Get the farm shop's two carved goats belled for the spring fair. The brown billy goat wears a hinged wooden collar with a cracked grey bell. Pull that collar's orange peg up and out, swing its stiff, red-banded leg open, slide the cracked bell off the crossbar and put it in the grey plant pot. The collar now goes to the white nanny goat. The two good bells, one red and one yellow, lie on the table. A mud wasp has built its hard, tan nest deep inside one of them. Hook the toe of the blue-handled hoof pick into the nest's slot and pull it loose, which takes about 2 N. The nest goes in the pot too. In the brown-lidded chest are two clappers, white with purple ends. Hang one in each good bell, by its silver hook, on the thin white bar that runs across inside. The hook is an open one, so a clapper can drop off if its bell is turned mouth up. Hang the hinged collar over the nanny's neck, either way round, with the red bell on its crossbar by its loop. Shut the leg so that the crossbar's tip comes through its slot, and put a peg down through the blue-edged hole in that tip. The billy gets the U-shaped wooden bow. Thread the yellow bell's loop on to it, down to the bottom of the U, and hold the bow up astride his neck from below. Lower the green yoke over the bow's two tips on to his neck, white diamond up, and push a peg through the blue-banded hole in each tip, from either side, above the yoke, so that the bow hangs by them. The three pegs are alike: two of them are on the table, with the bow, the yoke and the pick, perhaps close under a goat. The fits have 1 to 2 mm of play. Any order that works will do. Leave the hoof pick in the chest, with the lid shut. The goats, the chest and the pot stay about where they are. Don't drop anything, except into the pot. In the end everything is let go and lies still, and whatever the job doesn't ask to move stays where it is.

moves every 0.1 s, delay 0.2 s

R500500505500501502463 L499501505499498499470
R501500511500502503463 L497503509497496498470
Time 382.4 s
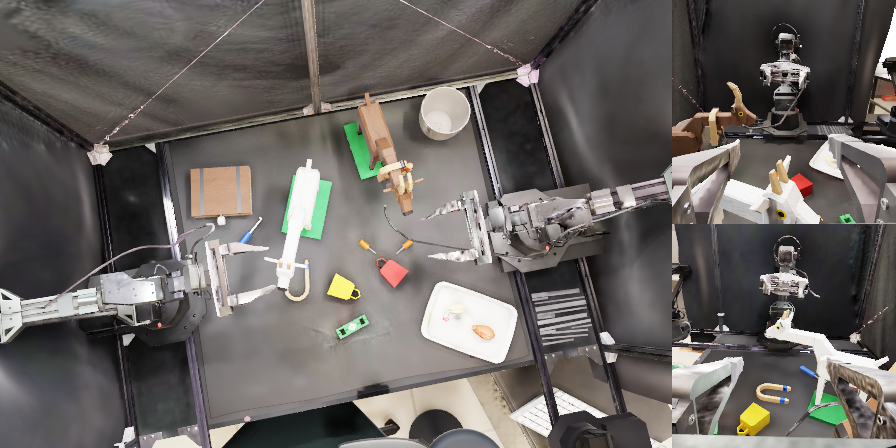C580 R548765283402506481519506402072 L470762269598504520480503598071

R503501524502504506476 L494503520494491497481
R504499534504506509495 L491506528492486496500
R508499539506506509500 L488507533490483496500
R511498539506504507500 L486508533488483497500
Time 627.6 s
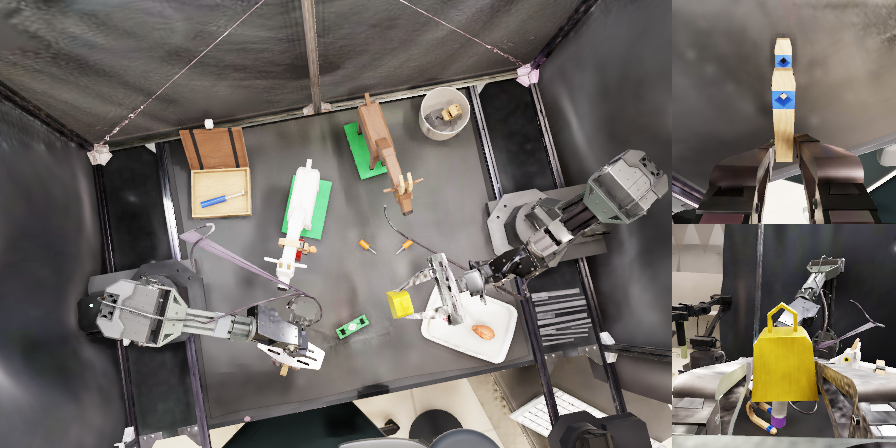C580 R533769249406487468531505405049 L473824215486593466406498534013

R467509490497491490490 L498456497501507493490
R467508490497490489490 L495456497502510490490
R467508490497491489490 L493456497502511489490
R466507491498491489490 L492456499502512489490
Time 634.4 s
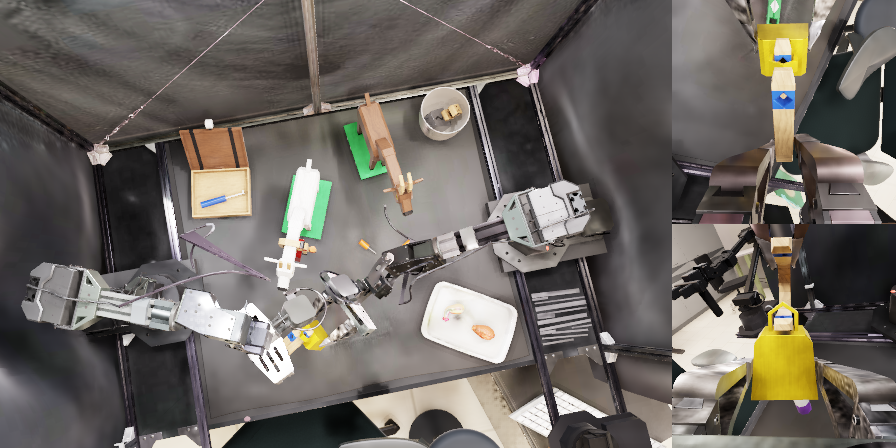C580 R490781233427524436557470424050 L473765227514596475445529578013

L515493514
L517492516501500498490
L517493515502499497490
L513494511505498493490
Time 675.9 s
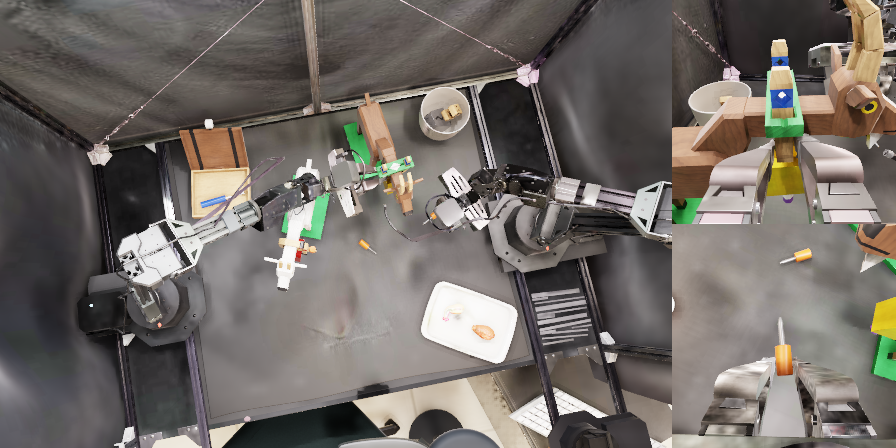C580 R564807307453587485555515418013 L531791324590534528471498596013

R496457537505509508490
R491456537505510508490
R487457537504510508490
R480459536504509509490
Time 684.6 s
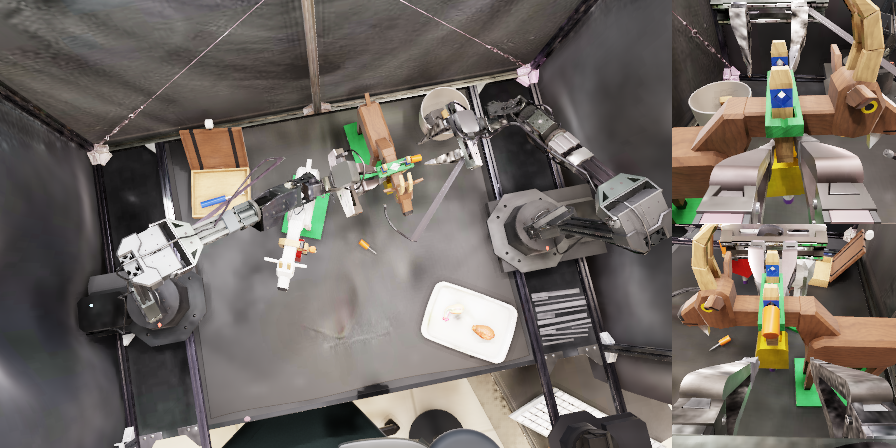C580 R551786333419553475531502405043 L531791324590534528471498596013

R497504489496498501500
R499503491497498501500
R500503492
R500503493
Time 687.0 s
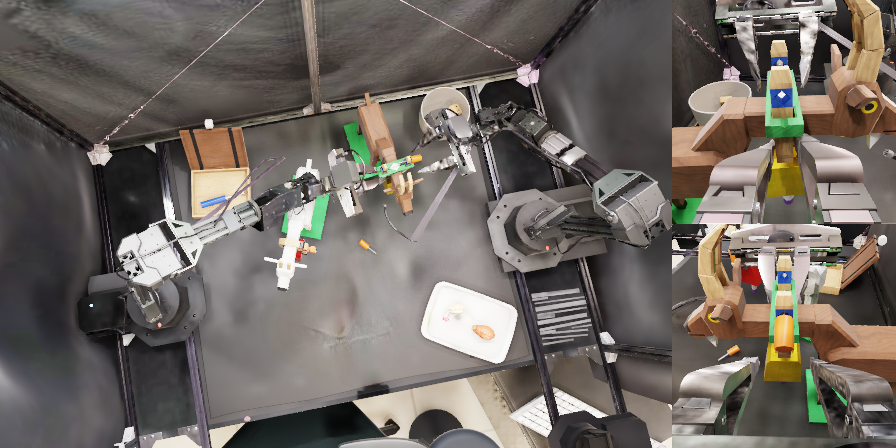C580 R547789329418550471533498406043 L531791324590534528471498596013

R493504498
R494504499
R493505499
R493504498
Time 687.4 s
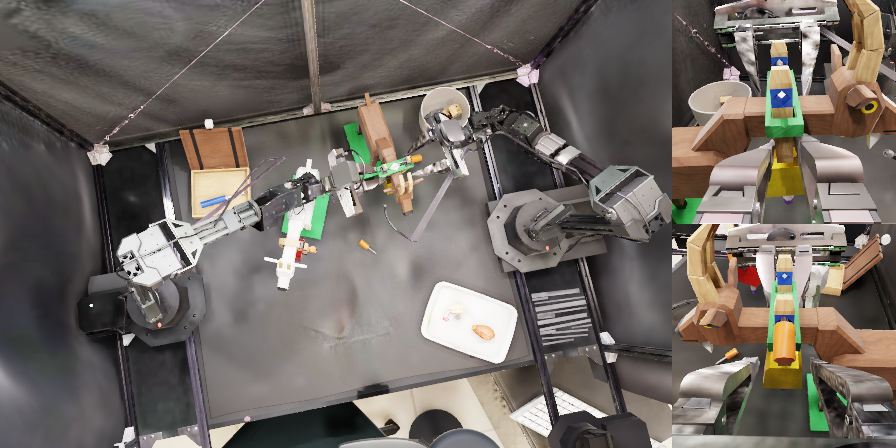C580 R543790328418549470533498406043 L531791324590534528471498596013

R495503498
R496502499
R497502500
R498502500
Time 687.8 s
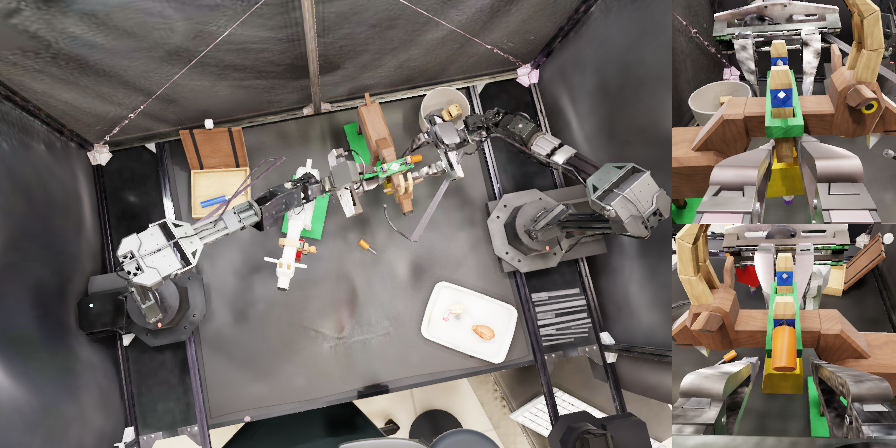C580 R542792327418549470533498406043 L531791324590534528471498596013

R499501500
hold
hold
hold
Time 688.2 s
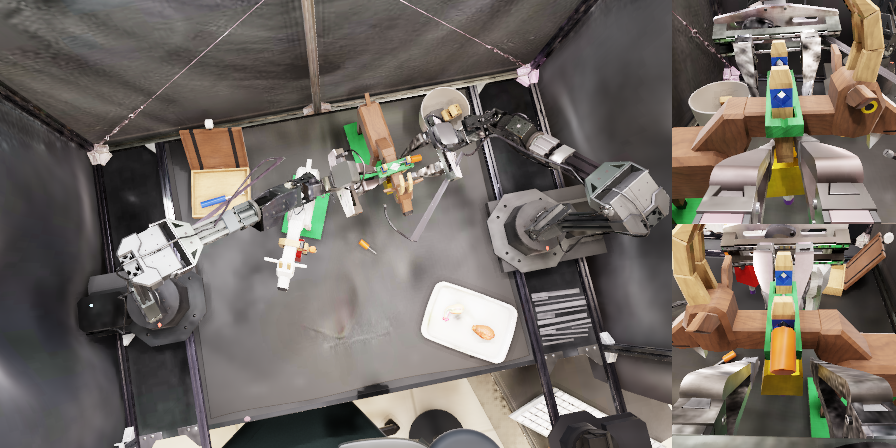C580 R541792327418550471533498406043 L531791324590534528471498596013

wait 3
R499499500500500500463
R500500500500500500463
R500499500500500500476
R500500501500500500494
R500500500500500500494
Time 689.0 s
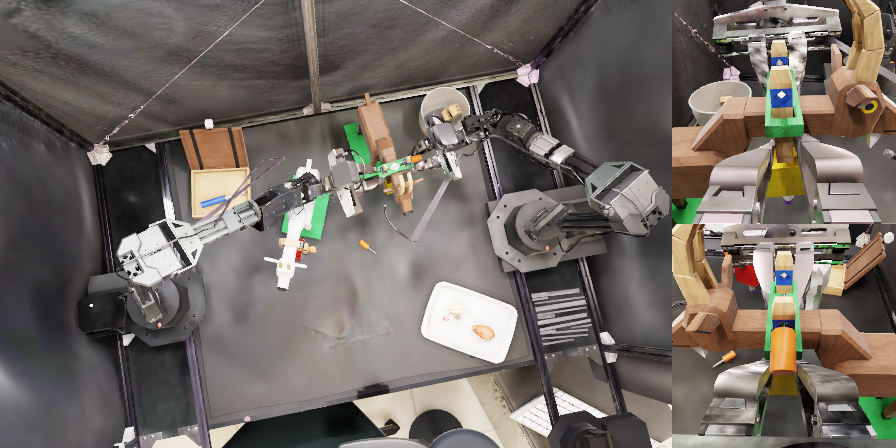C580 R541792327418550471533498406013 L531791324590534528471498596013

R500500500500500500494
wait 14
L500499500500501500521
L500500500500500500521
L500500501500500501517
hold
hold
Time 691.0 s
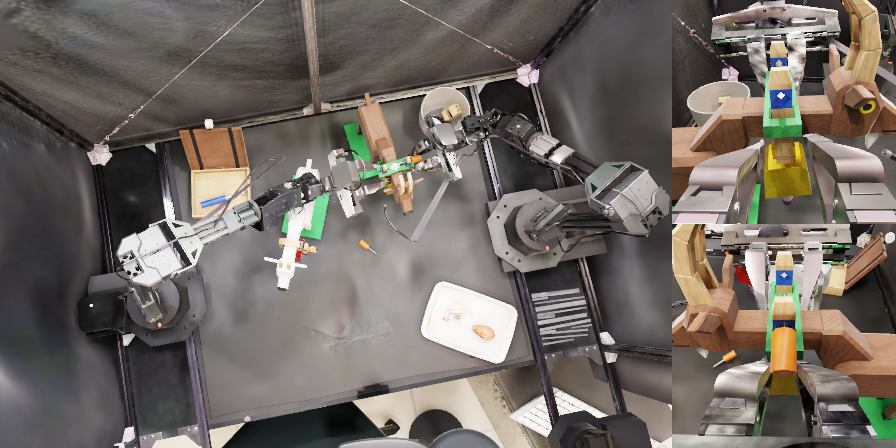C580 R541792327418550470533499406013 L531791324590534527472498596033

L500498502
hold
hold
hold
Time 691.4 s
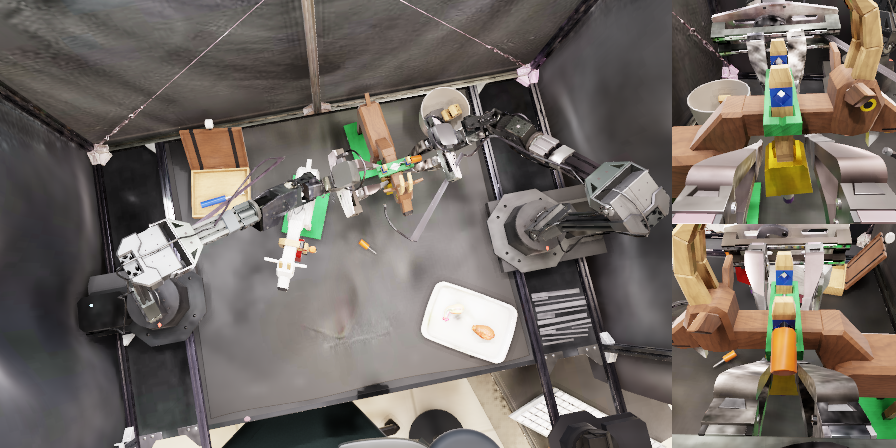C580 R541792327418550470533499406013 L531791324590535527472498596033

hold
hold
L495498499
L490496497
L481494493
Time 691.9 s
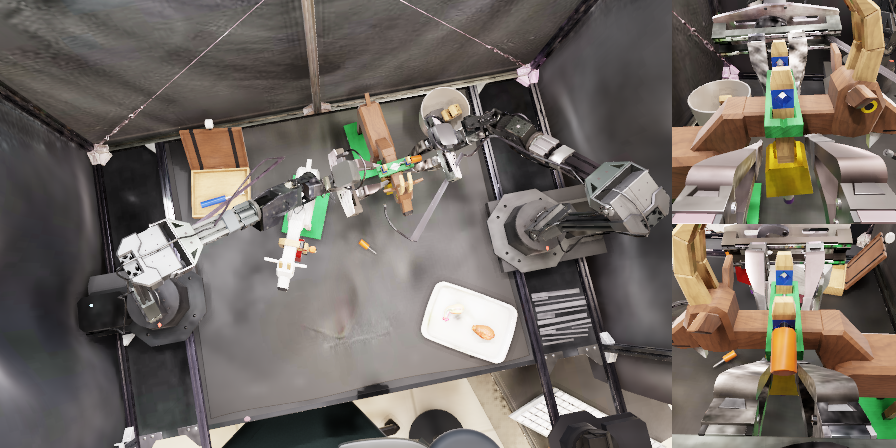C580 R541792327418550470533499406013 L531791324590535527472498596033

L473496489500502501500
L475502484500505505500
L479508480501508508500
L488516475503512512500
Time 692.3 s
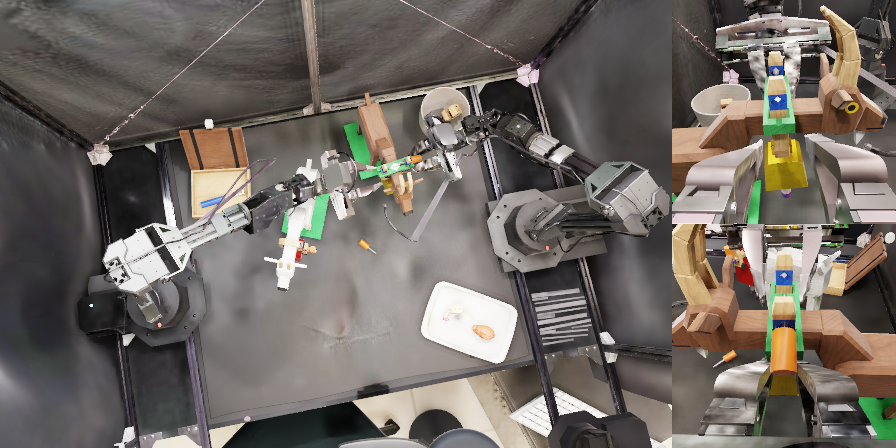C580 R541792327418550470533499406013 L525786321590535525474498596033

L494521472504515514500
L499525473504515516500
L504526474505516517500
L509527475505516517500
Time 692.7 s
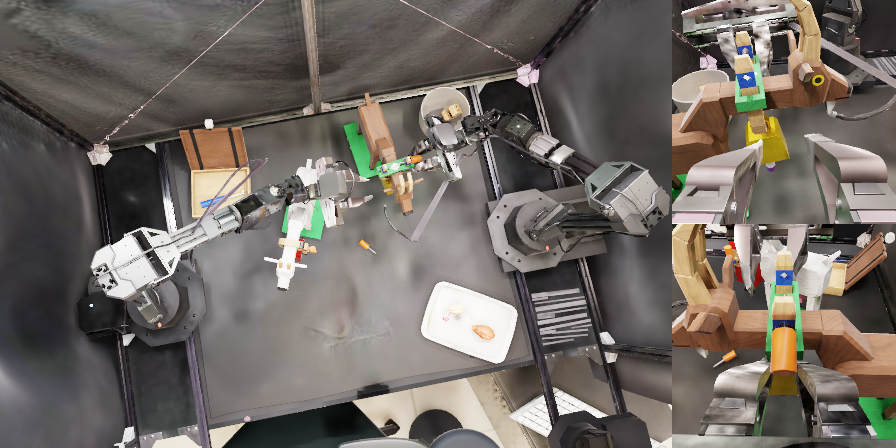C580 R541792327418550470533499406013 L522791314587547514488494599033

L511532475505517517500
L511534476505516518500
L510534476505515518500
L508534477505514518500
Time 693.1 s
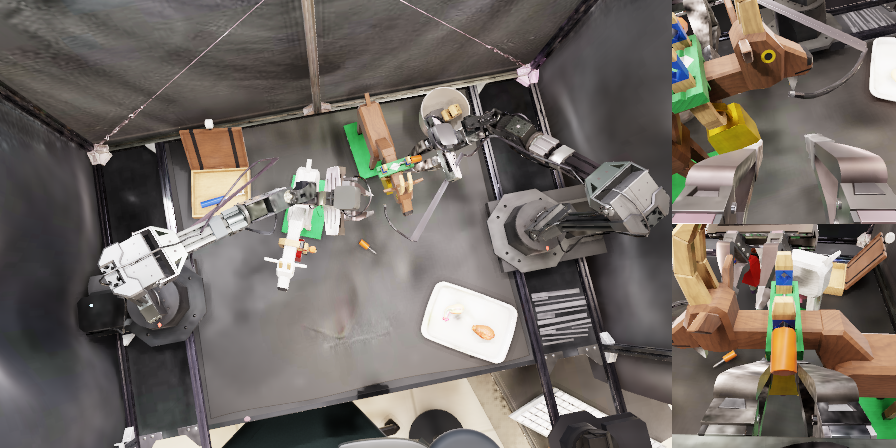C580 R541792327418550470533499406013 L525798306579562501507489599033

L506533477505514518500
L503531477505513518500
L501531477504513517500
L498531479504513518500
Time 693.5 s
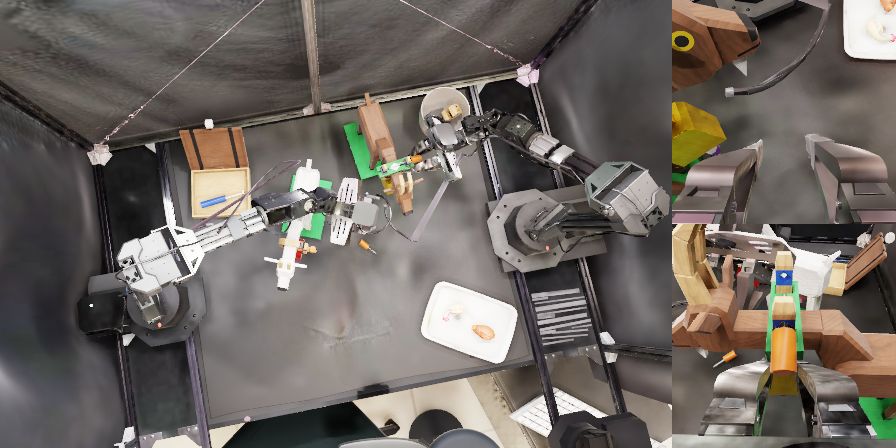C580 R541792327418550470533499406013 L526805299566575494523487596033

L497532480504513518500
L495531484504512518500
L493530485504512517500
L496522490503508512500
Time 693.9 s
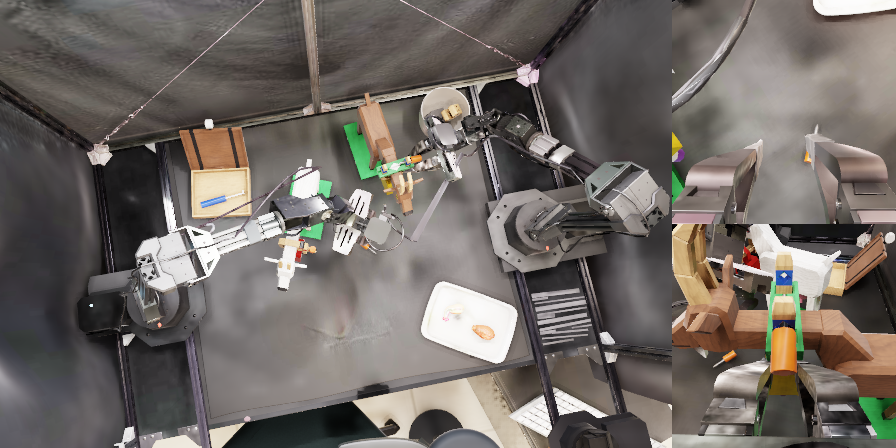C580 R541792327418550470533498406013 L525815293546588490541489590033

L495520493502508511500
L494520495502508510500
L493521495502508510500
L494519495502507509500
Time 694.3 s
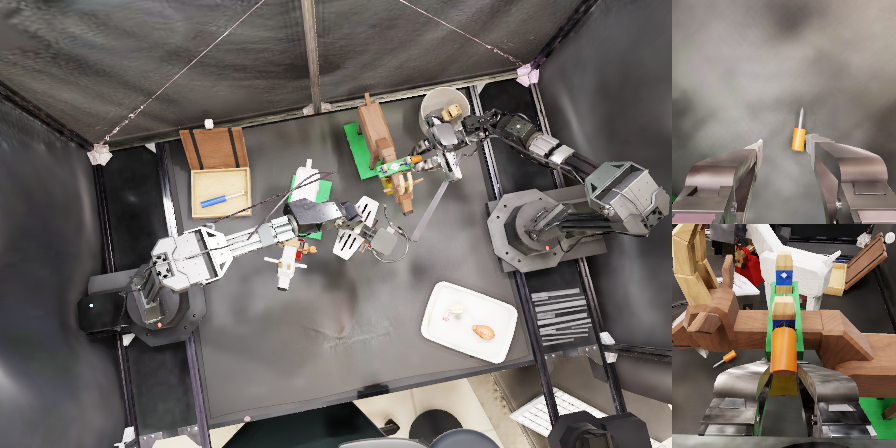C580 R541792327418550470533498406013 L523820291532594489551493586033

L495517495501507509500
L496514496501507508500
L496514496501507507500
L497512496501505505500
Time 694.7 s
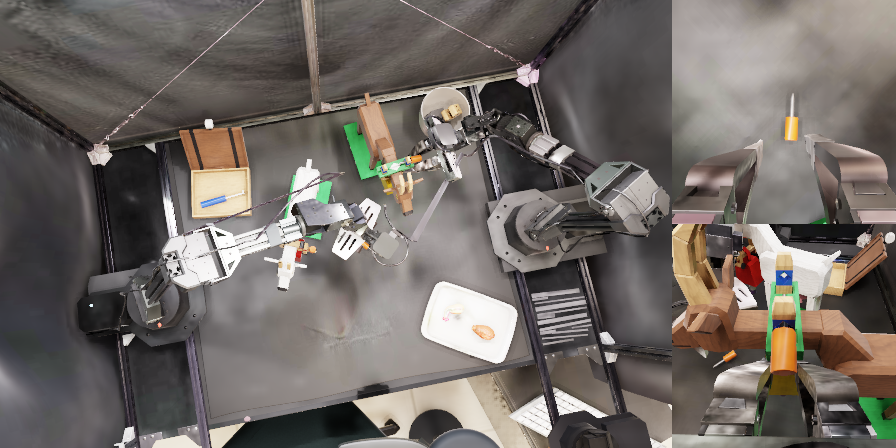C580 R541792327418550470533498406013 L521824291523597489557496582033

L498511497501505505500
L498511497501506505500
L499510497500504504500
L500508496500503503500
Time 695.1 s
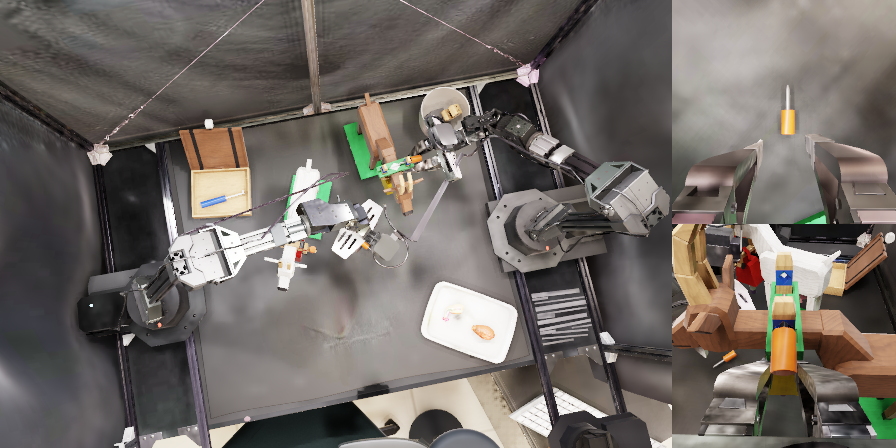C580 R541792327418550470533498406013 L520826291516598490561498579033

L501506495
L501507496
L501507495
L501506495
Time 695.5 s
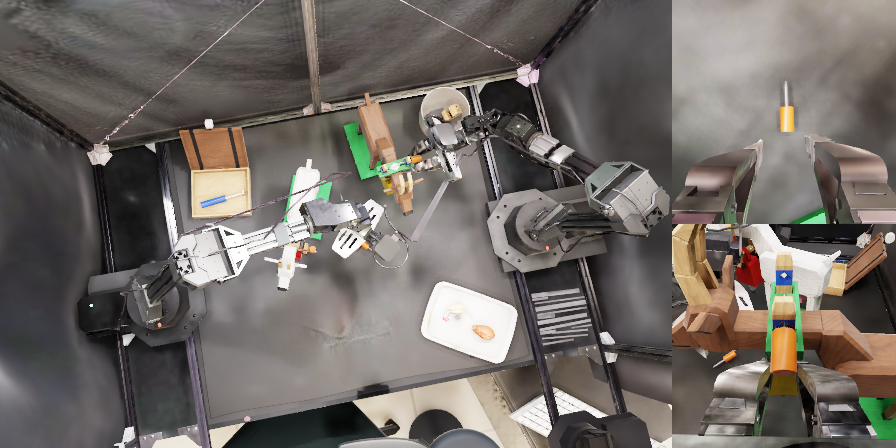C580 R541792327418550470533498406013 L519826291514599490563499578033

L501505496
L500503497
hold
hold
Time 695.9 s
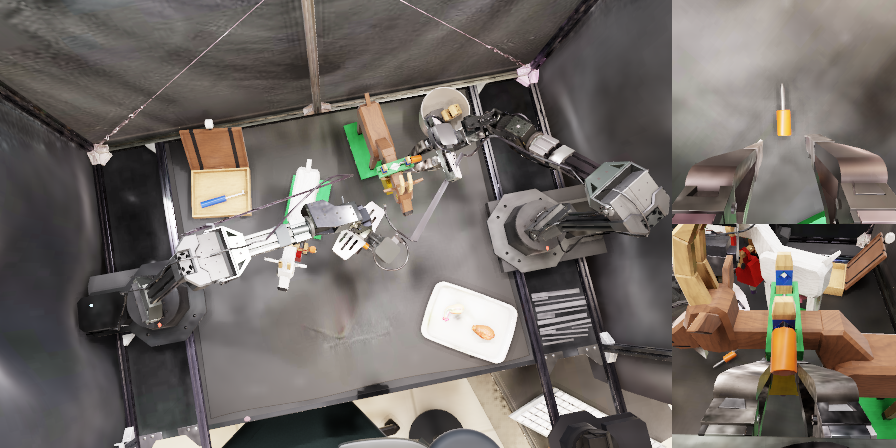C580 R541792327418550470533498406013 L519828290513599489563500577033

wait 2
L500504500
L501507499
L501514498
L501516497
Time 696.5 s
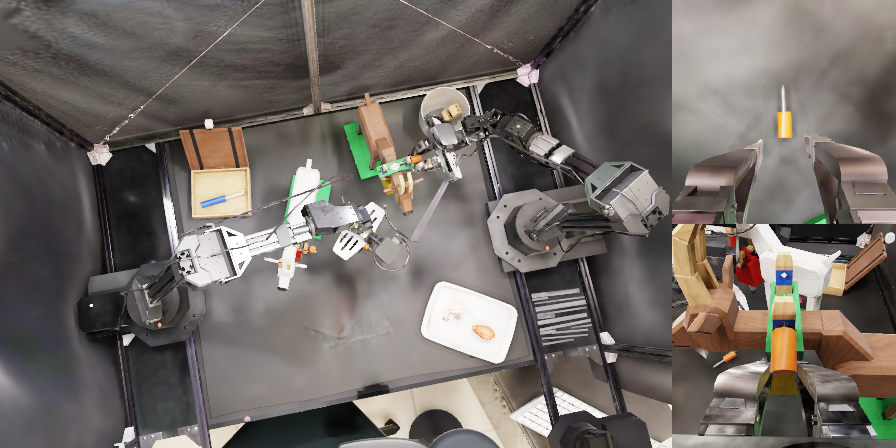C580 R541792327418550470533498406013 L520829290513599490563500577033

L500516498
L499512497
L498510498
L498511498
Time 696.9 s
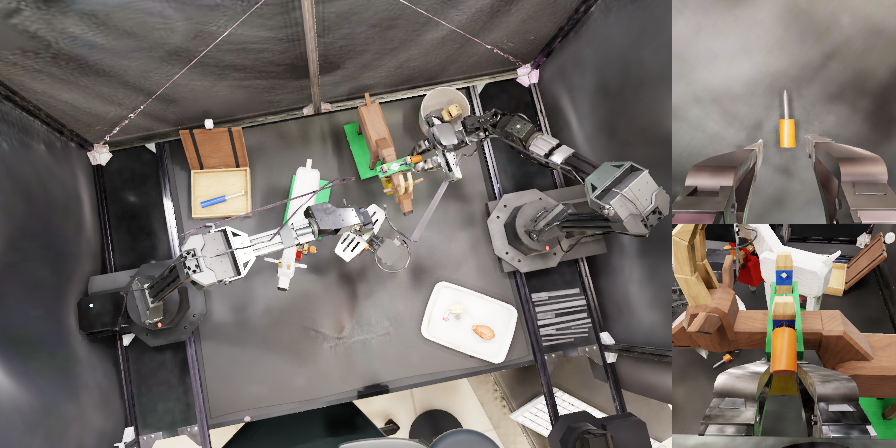C580 R541792327418550470533498406013 L521833290514598490563499577033

L498511498
L498511498
L498508498
L498507498
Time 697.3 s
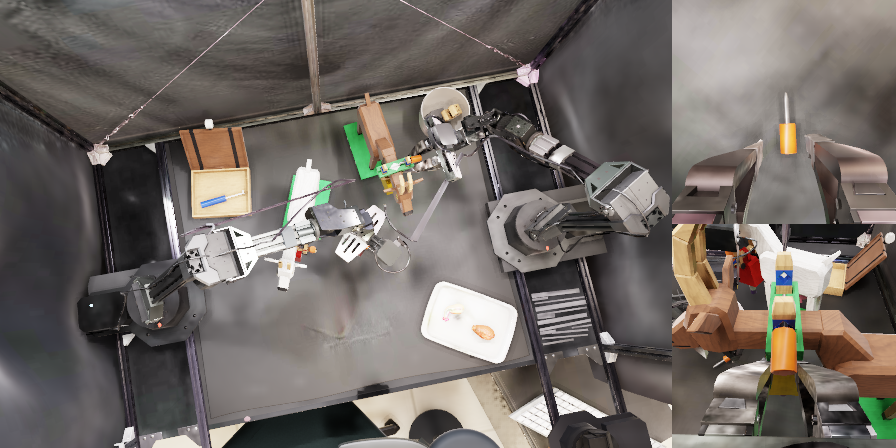C580 R541792327418550470533498406013 L522835290514598490563499577033

L498508498
L498506499
L496505498
L496504499
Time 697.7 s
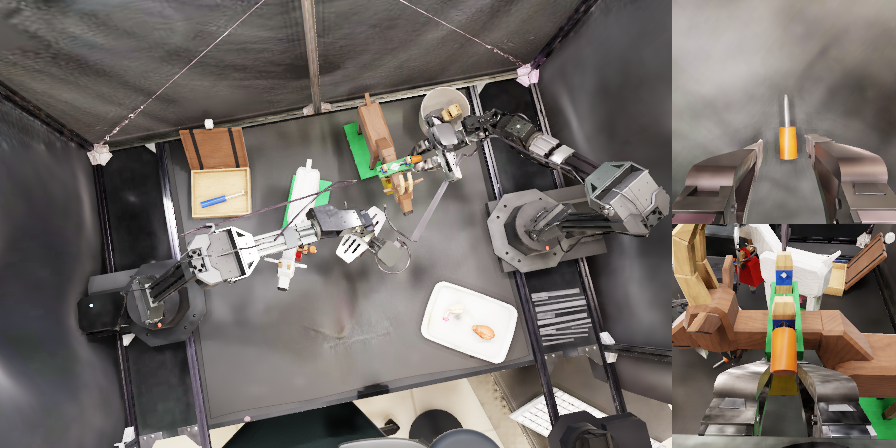C580 R541792327418550470533498406013 L522837289514598490563499577033

L496504499
L497503499500500501495
L497502499500500500495
L497502499499500501492
L499500499499500500492
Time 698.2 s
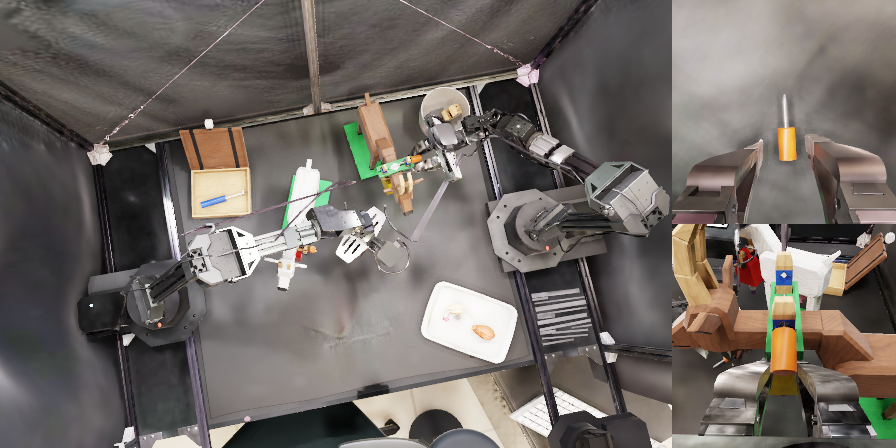C580 R541792327418550470533498406013 L522838289514599490564499577031

L499500501500500500492
L500499501500500500492
L500499501500500500492
L501498501500500500492
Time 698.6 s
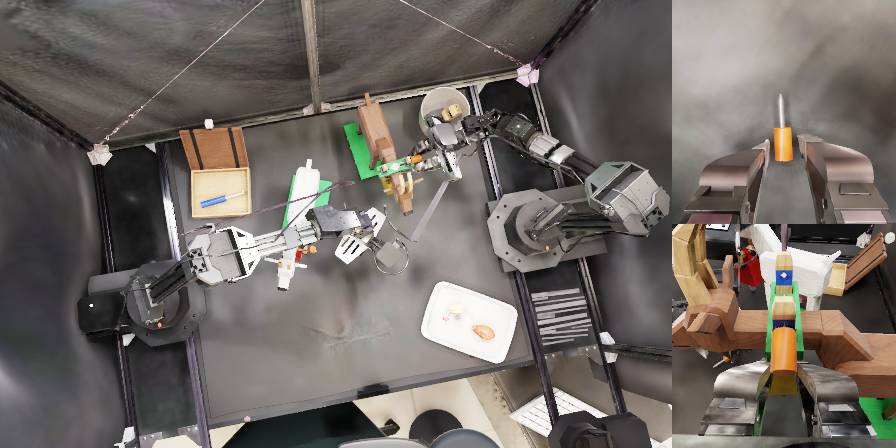C580 R541792327418550470533498406013 L521838289513599489564500577019

L500499501500500500493
L501499501500500500494
L502498501500499499495
L501500501500499500495
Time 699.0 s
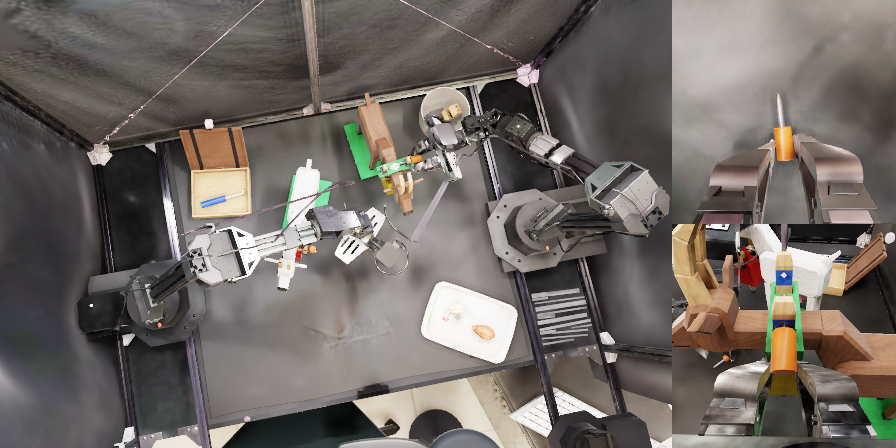C580 R541792327418550470533498406013 L521838289513599489564501577013

L501500501500499500506
hold
hold
hold
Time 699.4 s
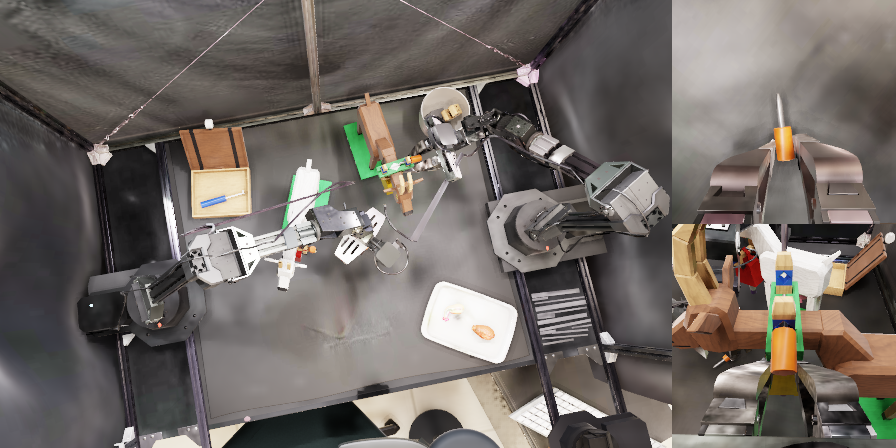C580 R541792327418550470533498406013 L521838289513599489564501577012

hold
hold
hold
L500495501500500500490
L500490500
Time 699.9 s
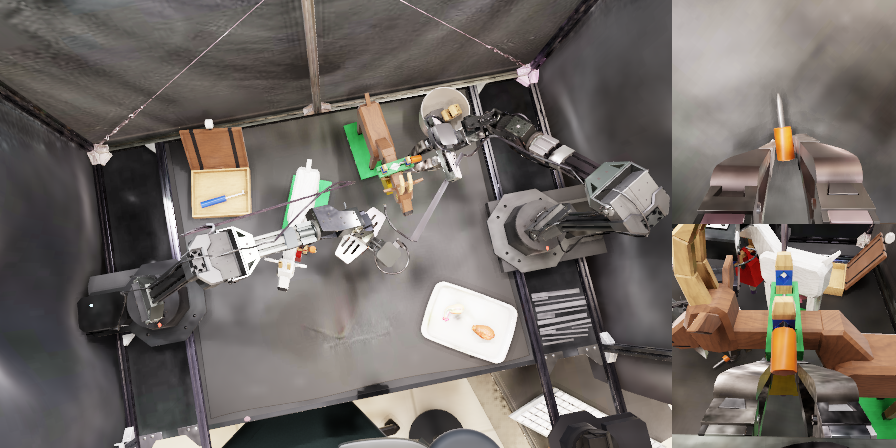C580 R541792327418550470533498406013 L521838289513599489563500577012

L499479500501499499490
L499469501502498498490
L498462503504494497490
L496462504505490496490
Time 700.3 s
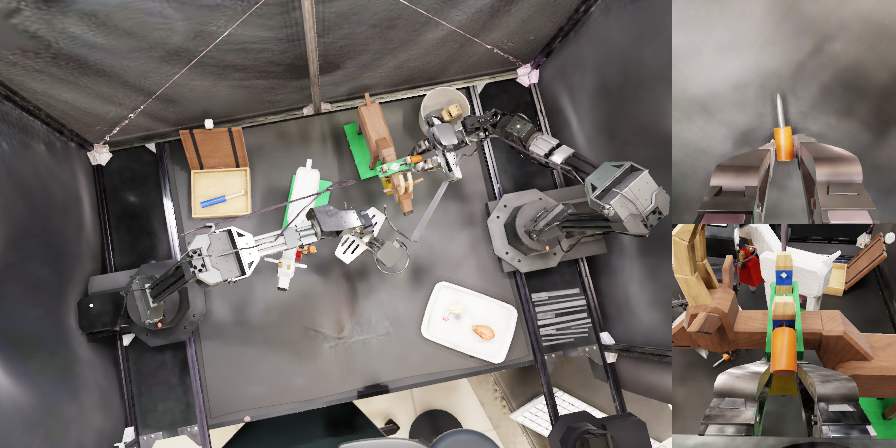C580 R541792327418550470533498406013 L520836289512599489563501578012

L493465505507487496490
L493467504508486496490
L493468505508486496490
L492468506508486496490
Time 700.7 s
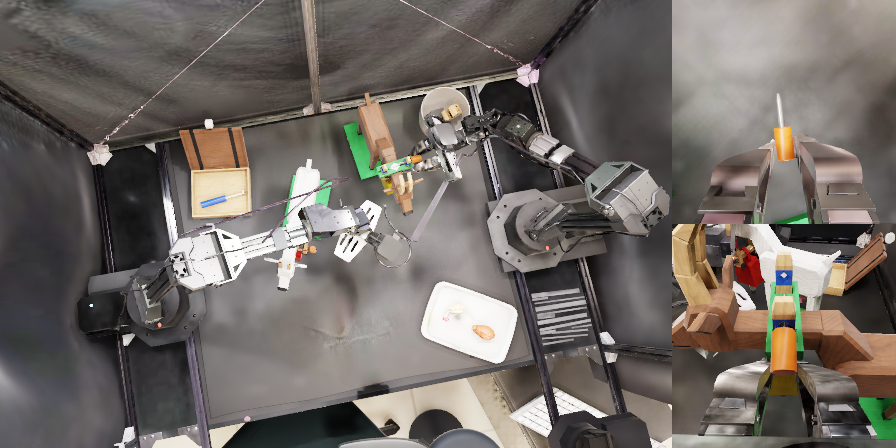C580 R541792327418550470533498406013 L519823292517599499548493587012

L491468509508487496490
L491468510508487495490
L492468511508488495490
L492468513508488495490
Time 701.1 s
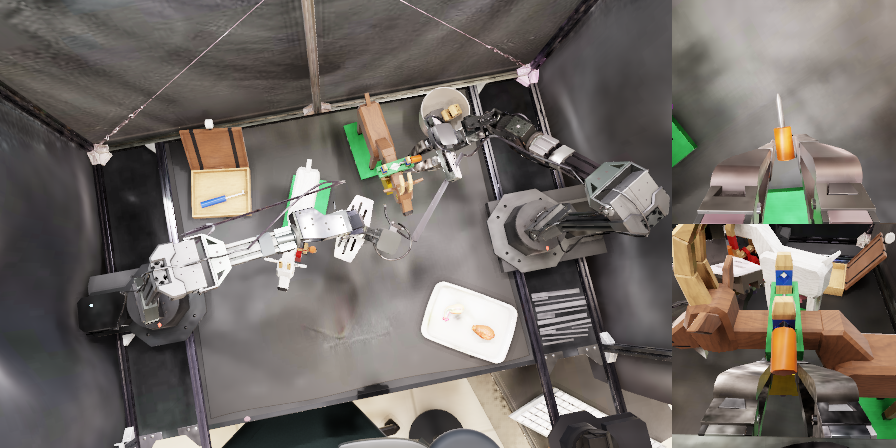C580 R541792327418550470533498406013 L517815296519598510532484593012

L493467514509488496490
L493467515509487496490
L495466516509488496490
L498464517509488495490
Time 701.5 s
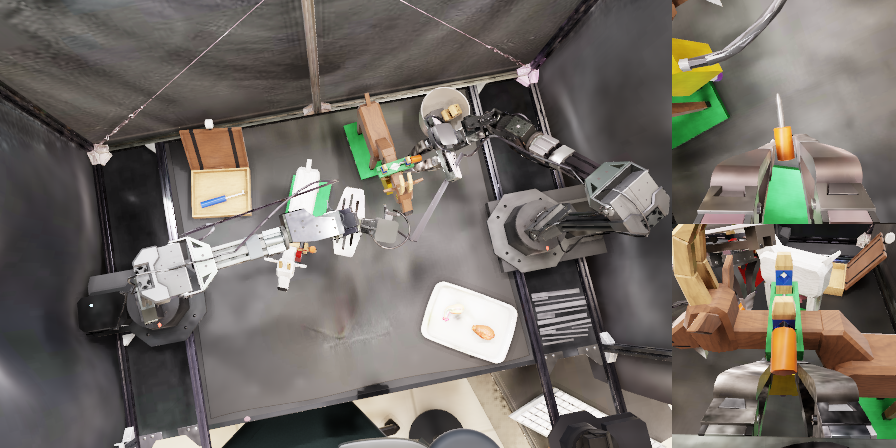C580 R541792327418550470533498406013 L514804302521595524513473596012

L499463519509488494490
L500463519509488494490
L501472512507493496490
L501482505504497498490
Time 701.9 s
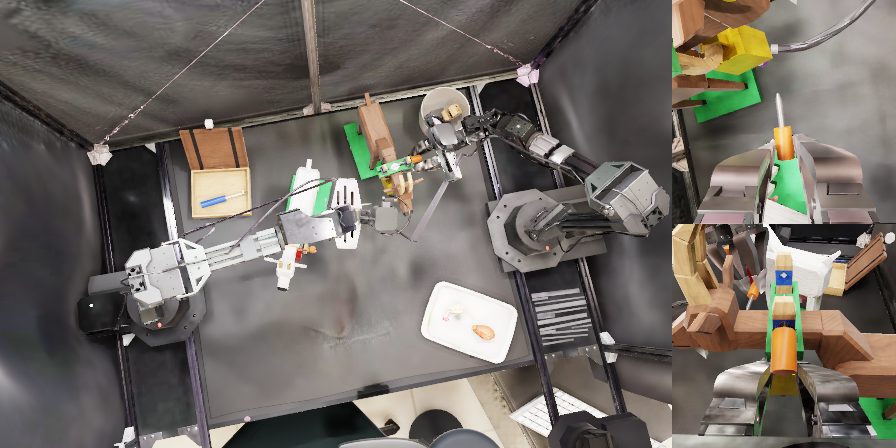C580 R541792327418550470533498406013 L513795309520591536496464593012

L501489500
L502491499
L502493498
L502493498
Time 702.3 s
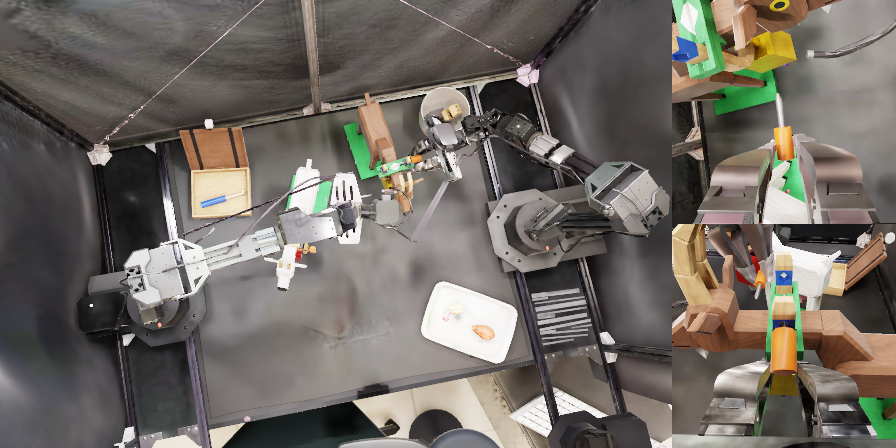C580 R541792327418550470533498406013 L513792310519590538493462592012

L501494498
L501495500
L500498500
L501499500
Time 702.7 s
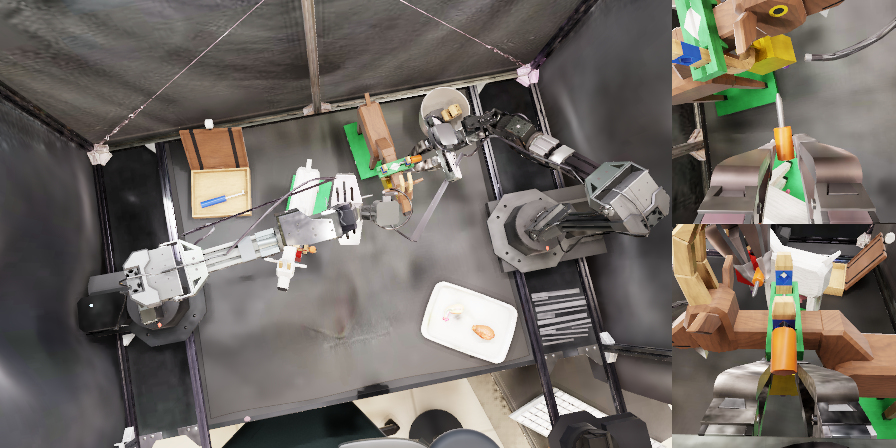C580 R541792327418550470533498406013 L513791310520590539493461592012

L500500500
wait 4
L500498502
L500496504501499500490
L499490508503498500490
L499488512505496500490
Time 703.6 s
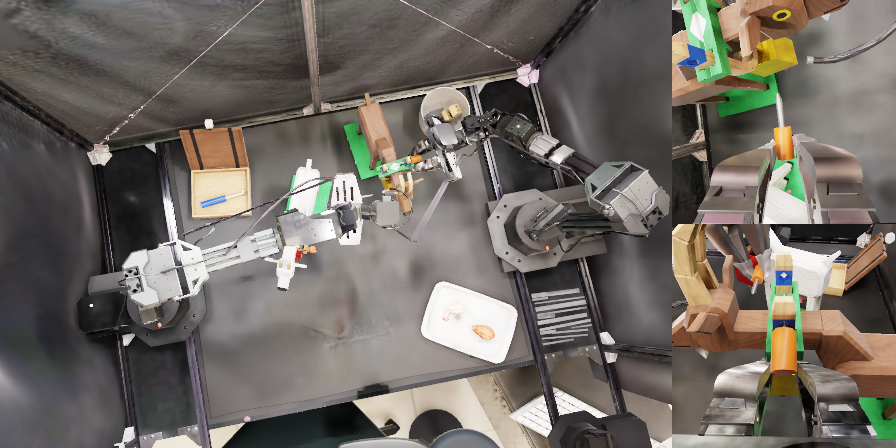C580 R541792327418550470533498406013 L514790310521589540492461592012

L499484515506495500490
L500483517506495501490
L502485517505495501490
L504489518505494501490
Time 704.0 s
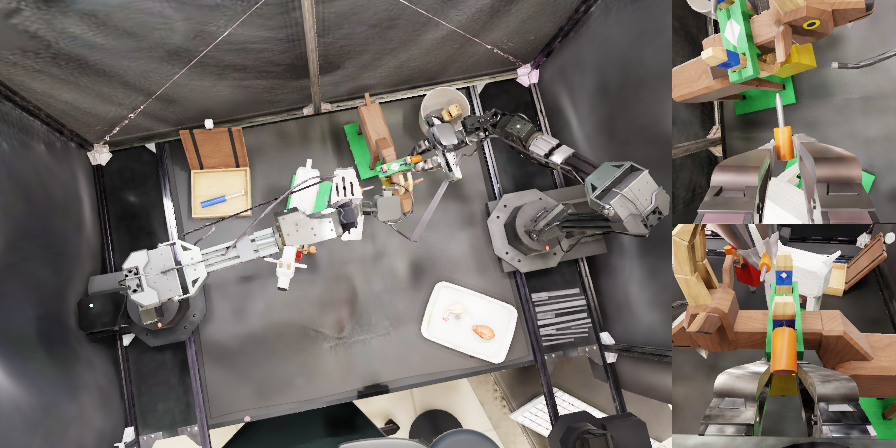C580 R541792327418550470533498406013 L514783314520586547488455588012

L503497516504495502490
L503500513503497502490
L501505509501498502490
L501506506
